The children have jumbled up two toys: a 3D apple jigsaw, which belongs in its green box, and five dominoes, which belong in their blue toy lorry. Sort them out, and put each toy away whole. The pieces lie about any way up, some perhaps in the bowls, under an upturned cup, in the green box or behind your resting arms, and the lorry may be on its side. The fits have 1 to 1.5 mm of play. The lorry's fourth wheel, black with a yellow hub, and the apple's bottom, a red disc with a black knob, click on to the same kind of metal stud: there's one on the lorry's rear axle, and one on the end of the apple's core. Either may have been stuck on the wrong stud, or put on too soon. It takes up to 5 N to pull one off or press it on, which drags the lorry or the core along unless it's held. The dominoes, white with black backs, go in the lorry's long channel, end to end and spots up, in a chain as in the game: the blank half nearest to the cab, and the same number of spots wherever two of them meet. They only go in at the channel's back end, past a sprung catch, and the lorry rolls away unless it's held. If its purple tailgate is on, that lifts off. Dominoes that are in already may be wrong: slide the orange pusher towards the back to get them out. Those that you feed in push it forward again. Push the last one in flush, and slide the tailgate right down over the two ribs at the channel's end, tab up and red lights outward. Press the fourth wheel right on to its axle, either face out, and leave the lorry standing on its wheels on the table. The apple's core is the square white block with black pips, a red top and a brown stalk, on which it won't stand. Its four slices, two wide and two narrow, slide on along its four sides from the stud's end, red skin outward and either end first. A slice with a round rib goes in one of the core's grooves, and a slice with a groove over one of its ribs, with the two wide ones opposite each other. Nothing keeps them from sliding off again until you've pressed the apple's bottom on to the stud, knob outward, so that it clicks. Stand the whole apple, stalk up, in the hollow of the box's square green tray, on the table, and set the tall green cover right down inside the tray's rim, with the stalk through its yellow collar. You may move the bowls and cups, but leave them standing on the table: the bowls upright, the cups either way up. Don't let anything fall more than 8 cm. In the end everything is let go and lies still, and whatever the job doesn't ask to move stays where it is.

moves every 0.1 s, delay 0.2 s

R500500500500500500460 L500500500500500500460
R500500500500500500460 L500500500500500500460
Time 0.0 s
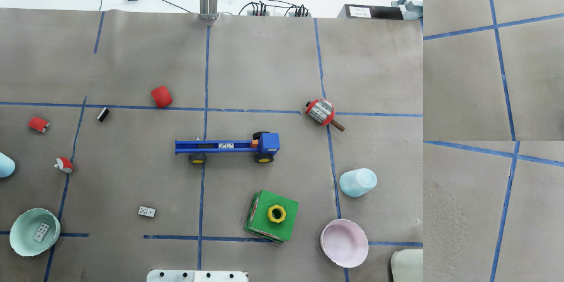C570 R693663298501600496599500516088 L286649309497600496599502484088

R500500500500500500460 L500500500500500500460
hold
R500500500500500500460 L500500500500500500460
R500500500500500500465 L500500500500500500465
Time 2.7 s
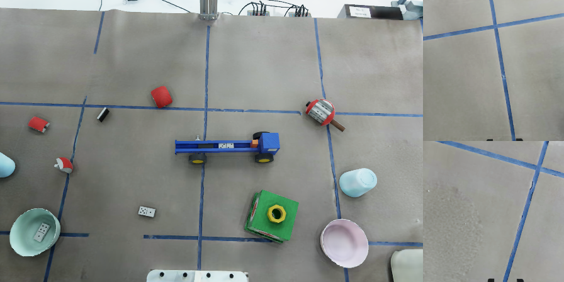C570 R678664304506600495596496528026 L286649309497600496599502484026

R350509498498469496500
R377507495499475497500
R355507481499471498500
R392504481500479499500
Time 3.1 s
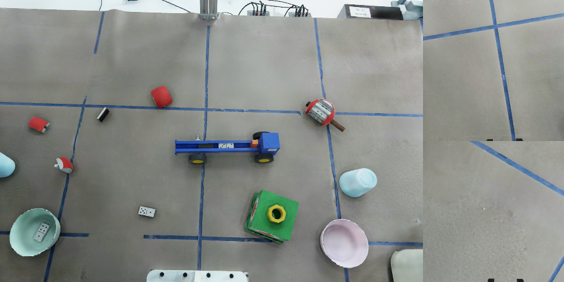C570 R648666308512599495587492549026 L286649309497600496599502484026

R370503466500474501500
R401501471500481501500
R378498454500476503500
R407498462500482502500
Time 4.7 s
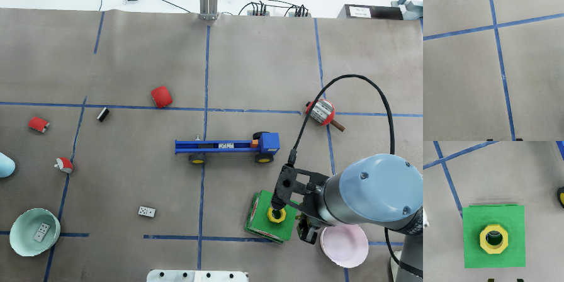C570 R548660265501600500536499593026 L286649309497600496599502484026

R497498497
R498499498
hold
hold
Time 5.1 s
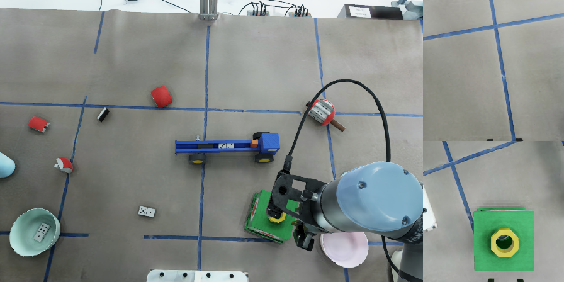C570 R546659263500600500534500594026 L286649309497600496599502484026

hold
hold
hold
R497505503499500499528
R493509504500500499528
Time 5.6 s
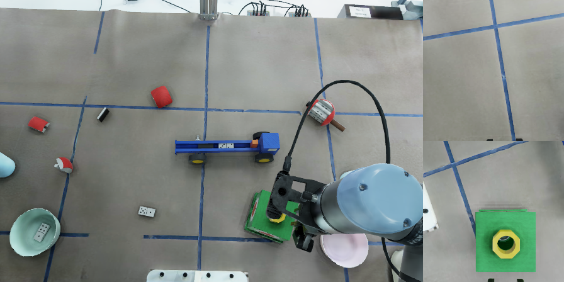C570 R546659262500600500534500594026 L286649309497600496599502484026

R490513506500500499528
R488516507500500500528
R486517508500500500516
R486518508
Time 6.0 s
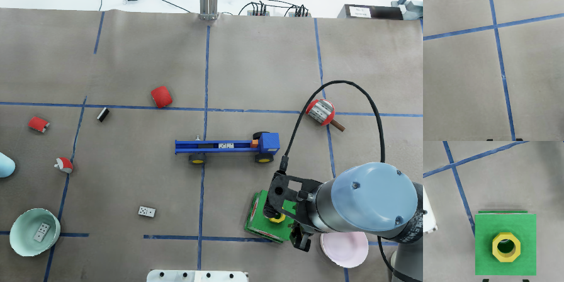C570 R545660263500600500534500594045 L286649309497600496599502484026

R487516507
R489516506
R491515505
R492515504
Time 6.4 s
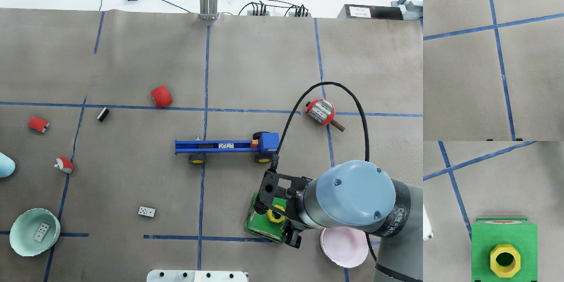C570 R541664265500600500534500594055 L286649309497600496599502484026

R493514504
R494513503
R494512503
R496509502
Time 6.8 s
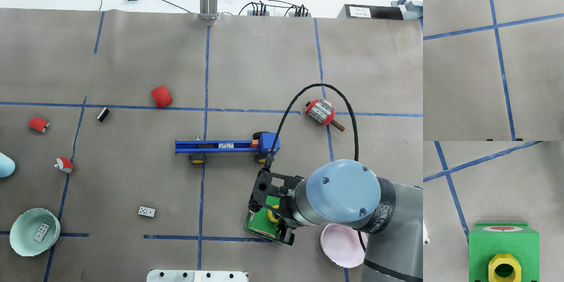C570 R540667266500600500534500594055 L286649309497600496599502484026

R497509501
R498509501
R499509501
R499509501
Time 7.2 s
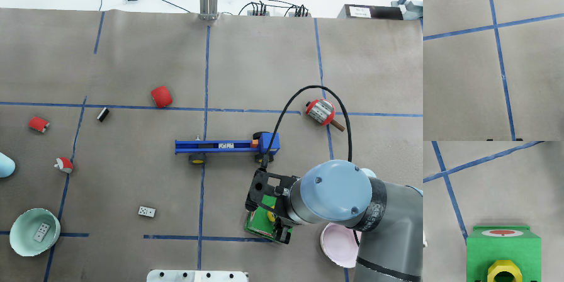C570 R539670266500600500534500594055 L286649309497600496599502484026

R500508500
R500508500
R500507500
R500507500
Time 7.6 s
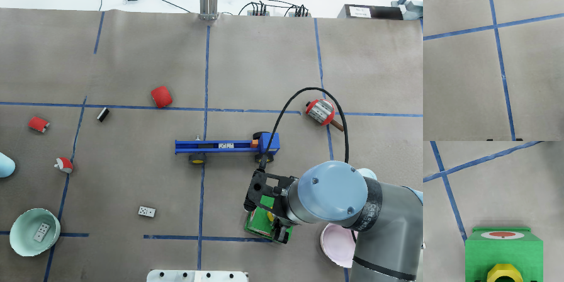C570 R538671267500600500534500594055 L286649309497600496599502484026

R500506500
R500506500
R501506500
R501506500
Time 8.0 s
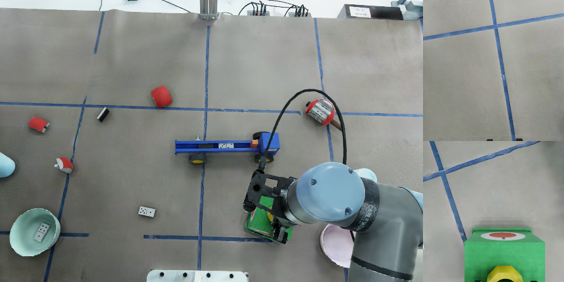C570 R538673267500600500534500594055 L286649309497600496599502484026

R501506500
R500505500
R500504500
R500504501
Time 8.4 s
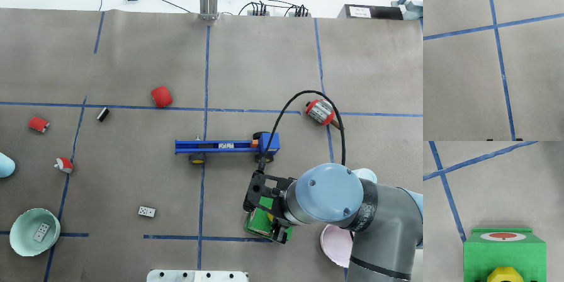C570 R538674267500600500534500594055 L286649309497600496599502484026

R500505501
R500505501
R500505500
R501504500
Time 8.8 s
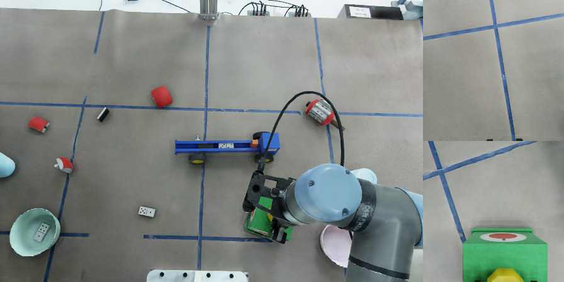C570 R538675267500600500534500594055 L286649309497600496599502484026

R501503500
R501502500
hold
hold
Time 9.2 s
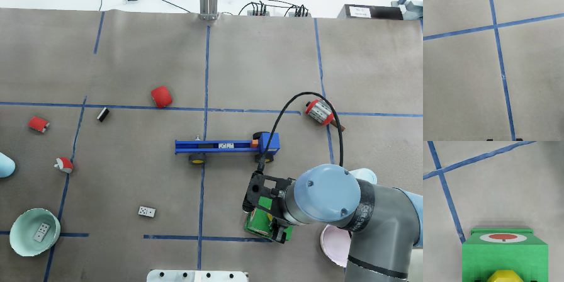C570 R538675267500600500534500594055 L286649309497600496599502484026

hold
R500501500500500500460
R500501500500500500460
R500500500500500500460
hold
R500500500500500500460
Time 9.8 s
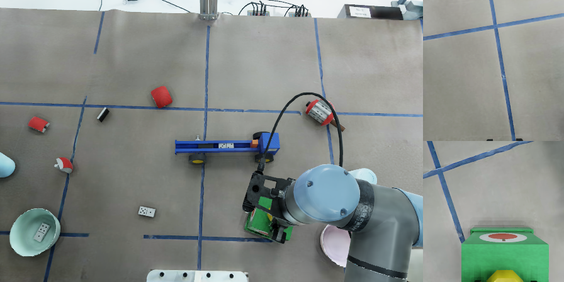C570 R538676267500600500534500594049 L286649309497600496599502484026

R500500500500500500460
R500500500500500500460
R500500500500500500460
hold
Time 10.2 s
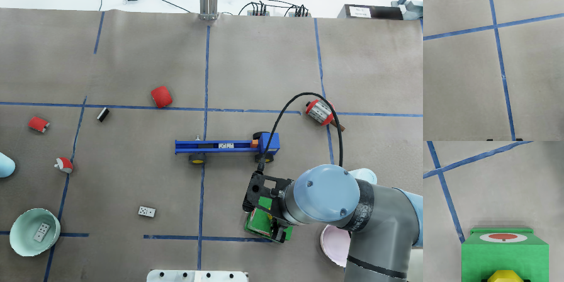C570 R538676267500600500534500594041 L286649309497600496599502484026

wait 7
R500482500
R500465500
R500448500
R499435501
R500447500
R500462500
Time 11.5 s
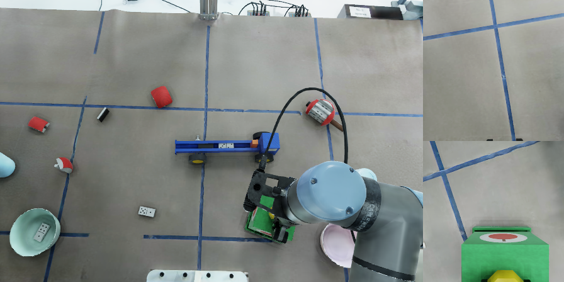C570 R538670267500600500534500594041 L286649309497600496599502484026

R500478500
R500488500
R500493501
R499496501
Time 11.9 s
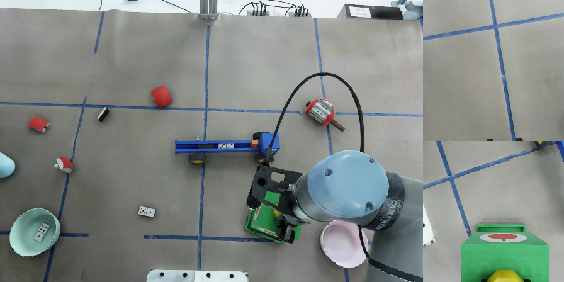C570 R538660266500600500534500594041 L286649309497600496599502484026

hold
hold
hold
R500502500
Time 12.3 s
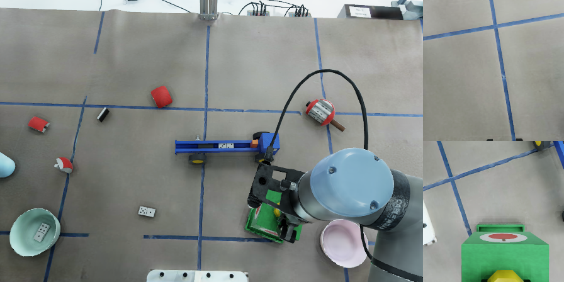C570 R538658267500600500534500594041 L286649309497600496599502484026

R500502500
R500502500
R501502500
R501502500
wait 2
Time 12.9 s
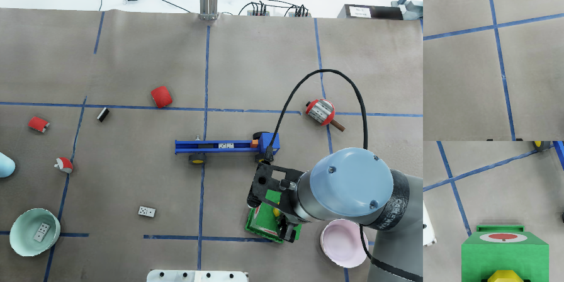C570 R538658267500600500534500594041 L286649309497600496599502484026

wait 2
R500499507
R502499530500499498490
R505496562500498496490
R510488599500498494490
R517476629500498494490
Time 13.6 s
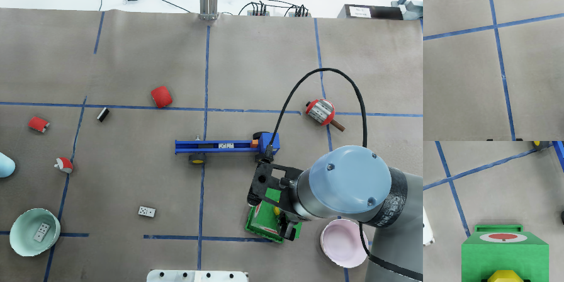C570 R538659269501600500534500594041 L286649309497600496599502484026

R515477609500499496490
R521465619499499497490
R525456619
R521462594
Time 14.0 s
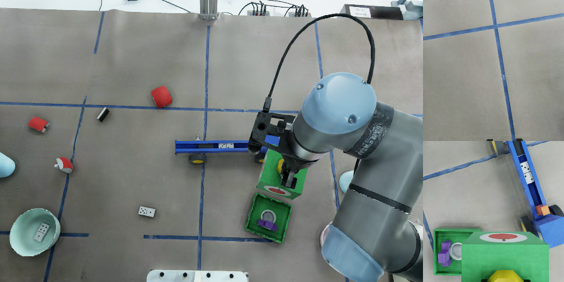C570 R542655294505600500532498595041 L286649309497600496599502484026

R522458589
R519463570
R514472549
R509481531
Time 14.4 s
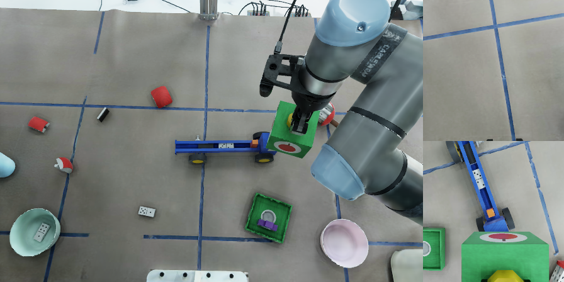C570 R548646318507600499532499595041 L286649309497600496599502484026

R505489517
R502494509
R501496505
R500498502
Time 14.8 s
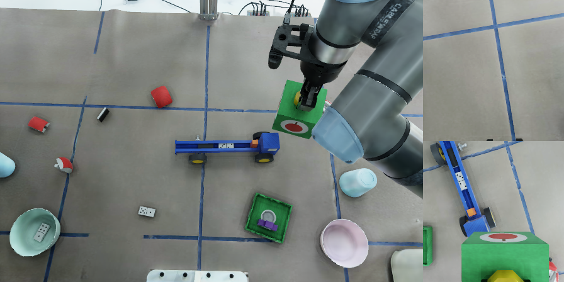C570 R551641327507600499532499595041 L286649309497600496599502484026

hold
hold
hold
hold
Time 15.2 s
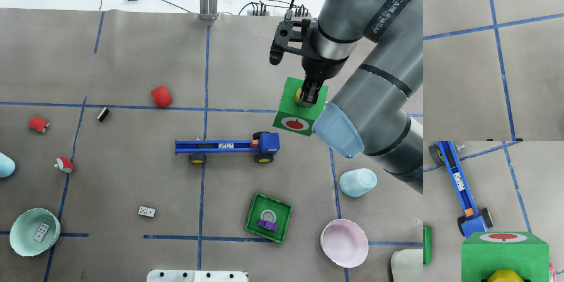C570 R551640329506600499532499595041 L286649309497600496599502484026

R496507505500499501490
R488525519500494502490
R478551538500487503490
R471576553499481504490
R469592561500476505490
R472595559500476505490
R479581547500480504490
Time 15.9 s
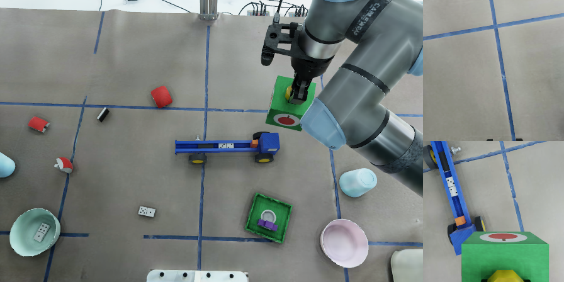C570 R547650336504600500523499597041 L286649309497600496599502484026

R487558531500486503490
R493536518500491502490
R496519508500495501490
R498510503
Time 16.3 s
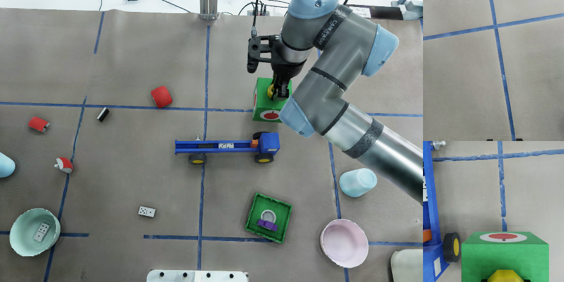C570 R542670349501600500507500600041 L286649309497600496599502484026

R498505501
R499503500
hold
hold
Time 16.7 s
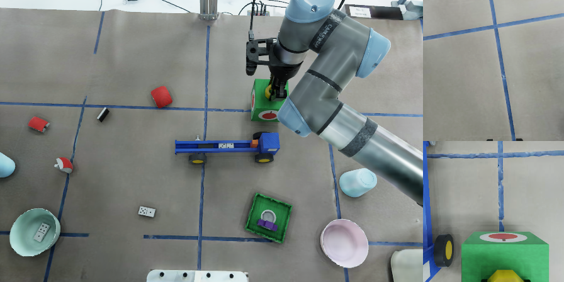C570 R541673350500600500504500600041 L286649309497600496599502484026

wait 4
R500501500
R500502500
R500503500
R500504500
R500504500
R500505500
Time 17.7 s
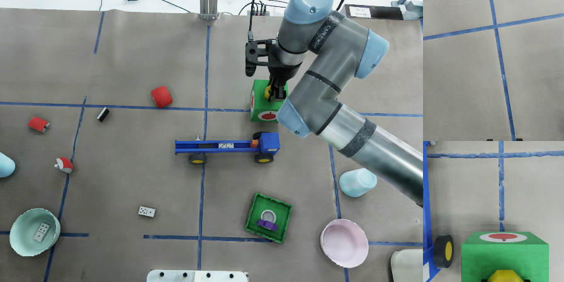C570 R541674350500600500503500600041 L286649309497600496599502484026

R501505500
R501505500
R501505500
R501505500
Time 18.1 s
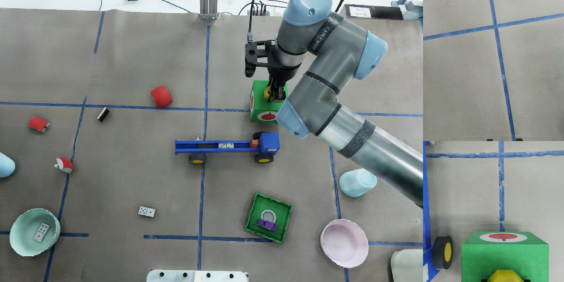C570 R541675350500600500503500600041 L286649309497600496599502484026

R501505500
R501506500
R501506500
R501506500
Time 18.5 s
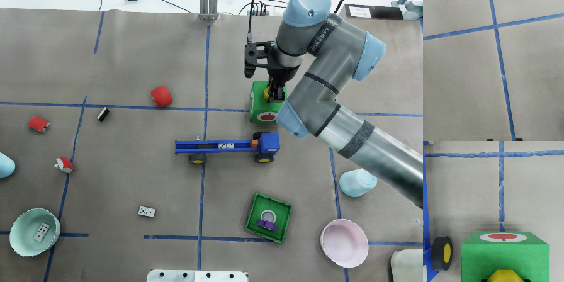C570 R541676350500600500503500600041 L286649309497600496599502484026

R502506500
R502505500
R502505500
R502506500
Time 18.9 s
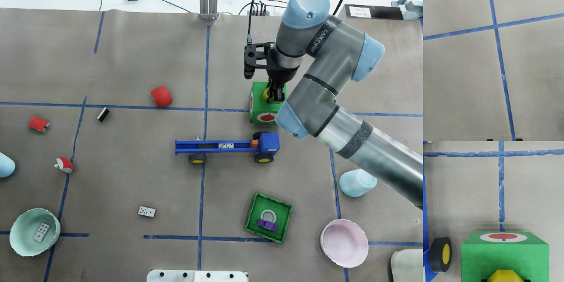C570 R541677350500600500503500600041 L286649309497600496599502484026

R502506500
R501506500
R501506500
R501506500
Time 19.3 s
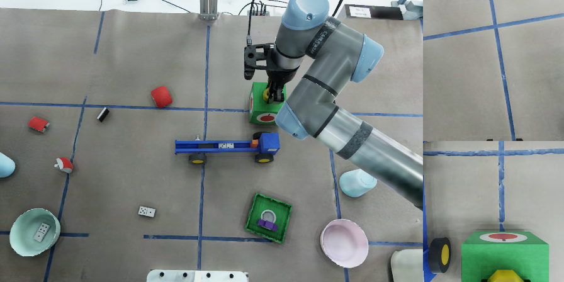C570 R541678350500600500503500600041 L286649309497600496599502484026

R501505500
R501505500
R501504500
R501503500
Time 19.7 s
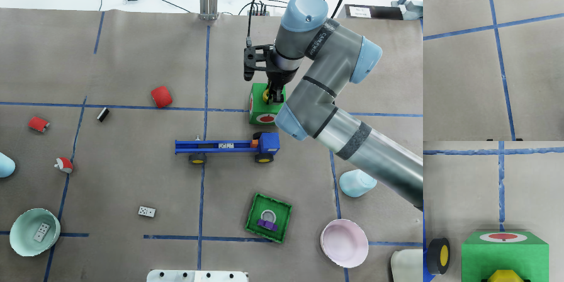C570 R541679350500600500503500600041 L286649309497600496599502484026

R502502500
R502502500
R502502500
R502502500
R501501500
hold
